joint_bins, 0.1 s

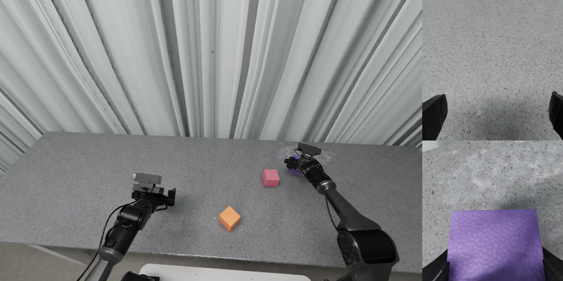R joints 3 101 -79 -31 36 49, 477 -325 95, 64 -22 -74, -36 -93 -3, 55. L joints -12 57 -45 5 34 -10, 282 275 158, 76 -9 -64, -11 -99 1, 98. Camera -52 62 780, 70 4 -71, 5 -100 0

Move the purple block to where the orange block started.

127 129 128 126 129 132 107 128 128 128 128 128 128 255
